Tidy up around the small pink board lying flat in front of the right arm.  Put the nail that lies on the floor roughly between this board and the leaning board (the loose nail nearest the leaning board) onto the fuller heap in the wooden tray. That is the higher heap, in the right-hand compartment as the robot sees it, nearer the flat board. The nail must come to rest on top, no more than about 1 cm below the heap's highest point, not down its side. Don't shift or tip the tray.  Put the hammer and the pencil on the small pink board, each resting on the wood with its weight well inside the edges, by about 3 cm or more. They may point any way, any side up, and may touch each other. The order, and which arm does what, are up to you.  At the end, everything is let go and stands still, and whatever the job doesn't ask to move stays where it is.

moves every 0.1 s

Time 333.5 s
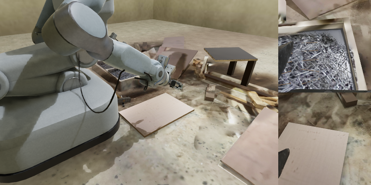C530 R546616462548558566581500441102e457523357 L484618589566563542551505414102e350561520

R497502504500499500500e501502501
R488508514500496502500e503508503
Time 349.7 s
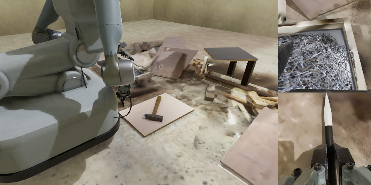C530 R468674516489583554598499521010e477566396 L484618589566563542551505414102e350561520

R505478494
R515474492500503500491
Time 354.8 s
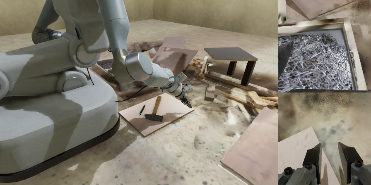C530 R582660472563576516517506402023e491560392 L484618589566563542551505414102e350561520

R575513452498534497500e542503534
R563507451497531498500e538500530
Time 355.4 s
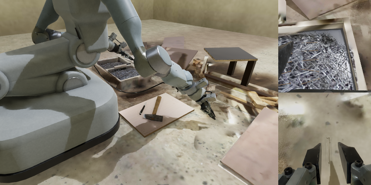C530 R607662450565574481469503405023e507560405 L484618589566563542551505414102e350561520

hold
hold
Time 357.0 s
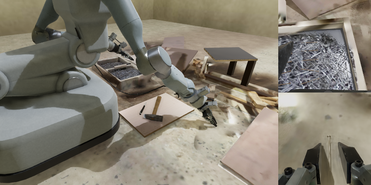C530 R611674449565574480468503405023e509563416 L484619589566563542551505414102e349560523

R494506500500500500477 Le496497510
R494506500500500501477
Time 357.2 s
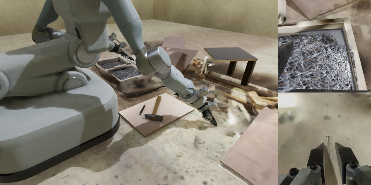C530 R611674449565573480467503406015e508563416 L484618589566563542551505414102e348559524

R494505501500500501485
R495503502
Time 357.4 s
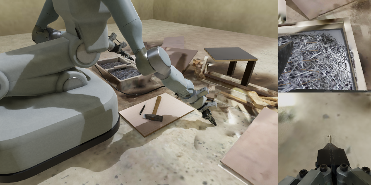C530 R610675448565573480467503406001e508563416 L484618589566563542550505414102e348559524

R495503502
R496503502
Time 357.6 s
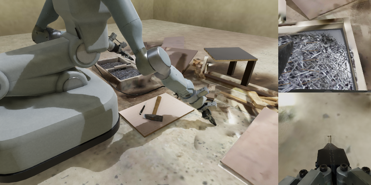C530 R610675449565573480467503406001e508564416 L484619589566563542551505414102e348559524

R497495502 L497486503
R497486502 L494471507
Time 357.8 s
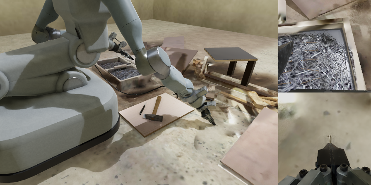C530 R609674449564574480467503405001e508563415 L483616589565563542550504414102e347559525

R499469503 L492459511
R501457504 L491456511
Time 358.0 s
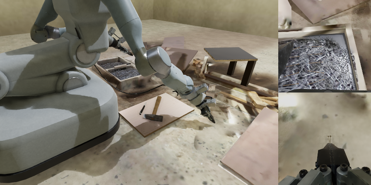C530 R608668449564574479467502406001e508562411 L481608591565563542551504414102e345557526

R493453516 L491454510e485485519
R483455523 L491453511e484482524
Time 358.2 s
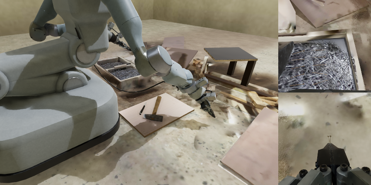C530 R605660452564574479467502406001e508560406 L480599593566563541551504414102e343554529

R478458528 L491454511
R478458527 L491455510
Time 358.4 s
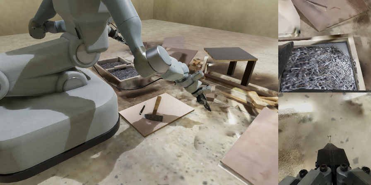C530 R600652457563574479467502406001e507560404 L478591595566563541551504414102e340551534

R479457527 L491454511e482470537
R479457526 L490454511e479460547
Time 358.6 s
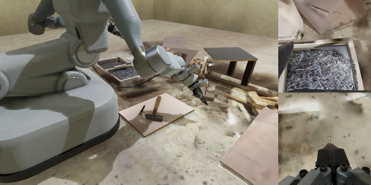C530 R596646461563574479467502406001e506559403 L476584596566563541551503414102e338547539

R480460525 L491457510
R481463523 L492461509
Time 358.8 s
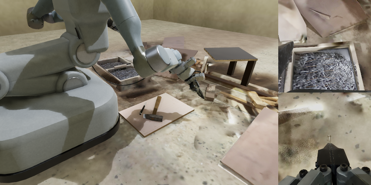C530 R591637466564574479467502406001e506559403 L474574599566563541551504414102e334539548

R490477514 L495477506e492477518
R499490507 L497491504e496488510
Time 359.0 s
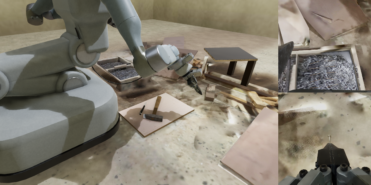C530 R588634469564574480467503405001e506559403 L474570600566563542551505414102e333535551

R502496500 L499501500
R502497500
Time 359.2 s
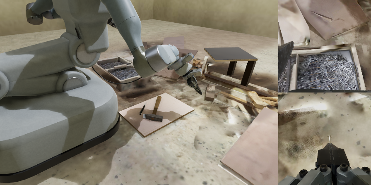C530 R589634469564574480467503405001e506559403 L473570600566563542551505414102e332535551

R503497500
R503497499
R502498499
R502498499
R501499499
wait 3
R498502509501498500499e501501502
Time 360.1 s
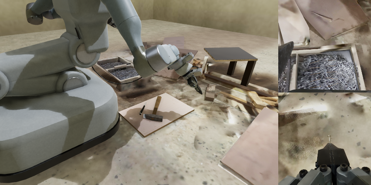C530 R589633469564574480468503405001e507559403 L473570600566563542551505414102e332534551

R491509534503491502499e502504510
R479517569505482503499e503508521
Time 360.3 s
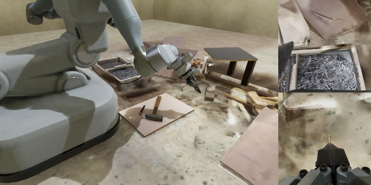C530 R588634474565574484472504404001e507559404 L473570600566563542551505414102e332534551

R462523602507474505499e505511533
R443524628508467505499e507511543
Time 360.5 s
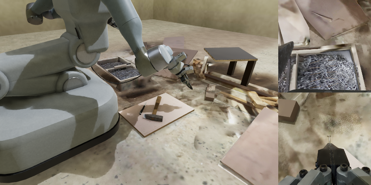C530 R579640500563577505495510401001e508562412 L473570600566563542551505414102e332534551

R424520643509462505499e509510551
R447511589505476504499e505506533
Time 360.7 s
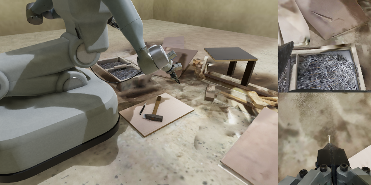C530 R565643526557578524518516403001e510564420 L473570600566563542551505414102e332534551

R436506588506474504499e506503535
R408504611508463504499e508501546
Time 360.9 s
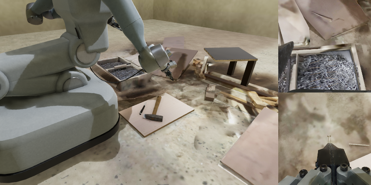C530 R553644544549578538536521409001e511564427 L473570600566563542551505414102e332534551

R421501586506472503499e504502538
R418499571504473502499e505498538
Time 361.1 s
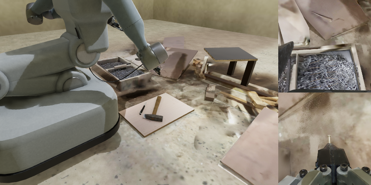C530 R536644561539577550553526420001e512564436 L473570600566563542551505414102e332534551

R397499575505464502499e508494546
R415495559504473503499e503496536
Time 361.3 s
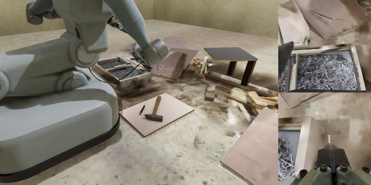C530 R519643574526576560568530433001e513564442 L473570600566563542551505414102e332534551

R424498539502476501499e503494533
R415501535501471501499e505490537
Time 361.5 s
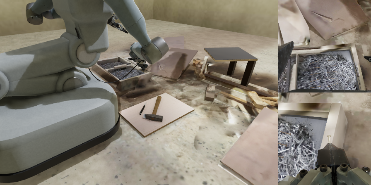C530 R508643581517575563576531443001e514562447 L473570600566563542551505414102e332534551

R398498535502467502499e502489542
R429500518501476500499e502490531
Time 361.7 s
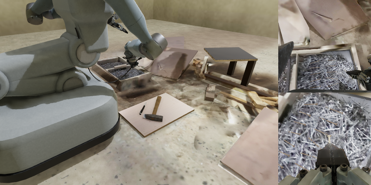C530 R482641590497574567588534467001e514560457 L473570600566563542551505414102e332534551

R464504505499487499499e502493518
R484502502499494499499e500497509
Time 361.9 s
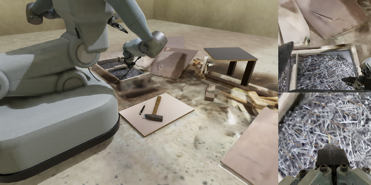C530 R477642591492574566591533474001e515559460 L473570600566563542551505414102e332534551

R495501501
R498501501
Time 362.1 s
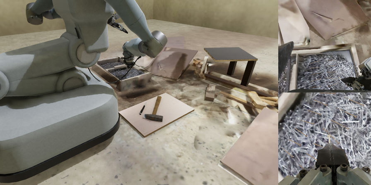C530 R477642591492575566591532474001e515559461 L473570600566563542551505414102e332534551

R498500501
R497500501
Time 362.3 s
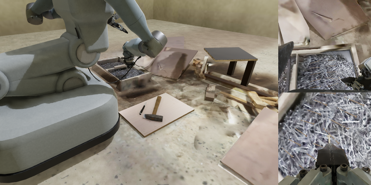C530 R476642591492575566591532474001e514559461 L473570600566563542551505414102e332534551

R498500500
hold
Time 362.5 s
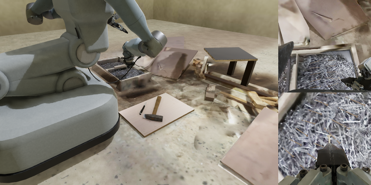C530 R476642591492575566591532475001e514559461 L473570600566563542551505414102e332534551

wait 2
R499513503
R499527506
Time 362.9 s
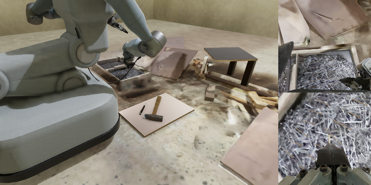C530 R476645593491574567591533475001e513559462 L473570600566563542551505414102e332534551

R500531505
R502528503
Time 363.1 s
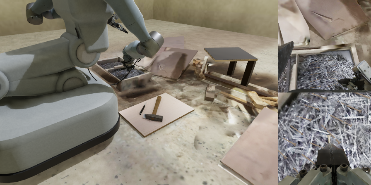C530 R475651594491574566591533475001e511560465 L473570600566563542551505414102e332534551

R502518502
R501510500
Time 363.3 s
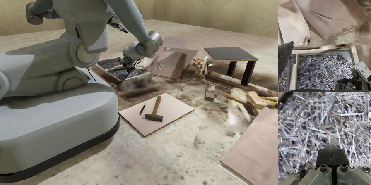C530 R475653594492575566591532475001e509560466 L473570600566563542551505414102e332534551

R501504499500501500514
R500501500500501500511
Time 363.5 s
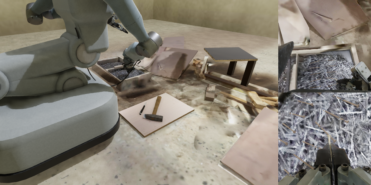C530 R476654594492575566591532475006e509560466 L473570600566563542551505414102e332534551

R499500500500500500508
hold
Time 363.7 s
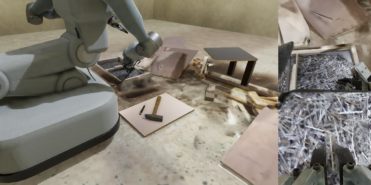C530 R476654594492575566591532475011e509561466 L473570600566563542551505414102e332534551

hold
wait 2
R502487496500500500510
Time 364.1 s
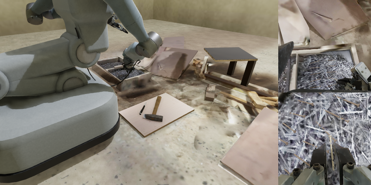C530 R476654594492575566591532475011e509561466 L473570600566563542551505414102e332534551

R503473491500500500510
R509456487501500500521
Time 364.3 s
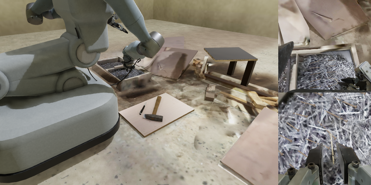C530 R476650591492575565591532474018e512560463 L473570600566563542551505414102e332534551

R511446485501500501516
R511447486502500501521
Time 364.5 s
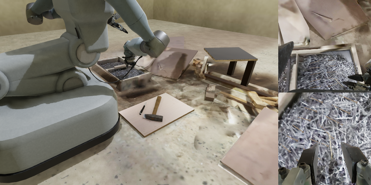C530 R479638587492575566591532474033e518558457 L473570600566563542551505414102e332534551

R508452489502500500513
R504473494501500500508
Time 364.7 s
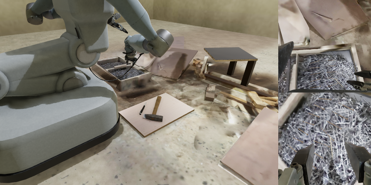C530 R480631585492575566591532475042e521556454 L473570600566563542551505414102e332534551

R501488500
hold
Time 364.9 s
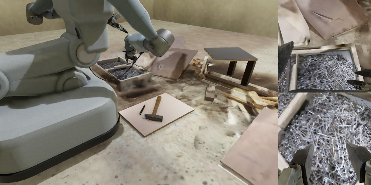C530 R480629585492574567591533475043e521556453 L473570600566563542551505414102e332534551

hold
hold
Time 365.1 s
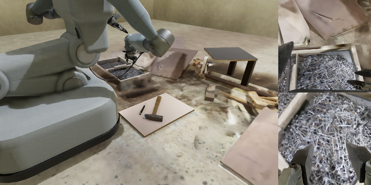C530 R480629585492574567591533475043e521556453 L473570600566563542551505414102e332534551

hold
hold
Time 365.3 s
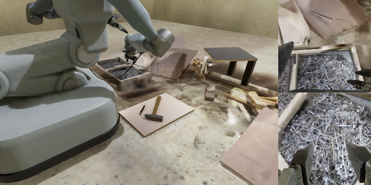C530 R480629585492574567591533475043e521556453 L473570600566563542551505414102e332534551

hold
hold
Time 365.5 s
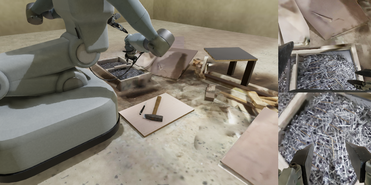C530 R480629585492574567591533475043e521556453 L473570600566563542551505414102e332534551

hold
hold
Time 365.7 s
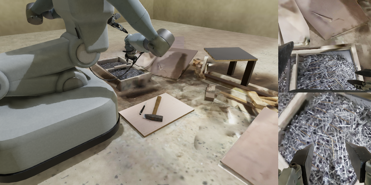C530 R480629585492574567591533475043e521556453 L473570600566563542551505414102e332534551

hold
hold
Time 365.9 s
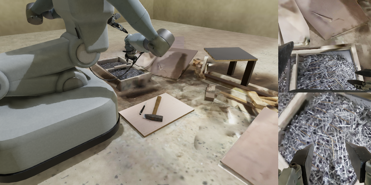C530 R480629585492574567591533475043e521556453 L473570600566563542551505414102e332534551

hold
hold
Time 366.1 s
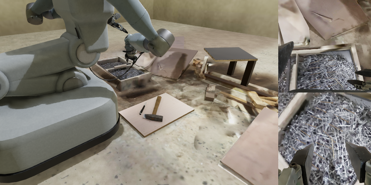C530 R480629585492574567591533475043e521556453 L473570600566563542551505414102e332534551

done
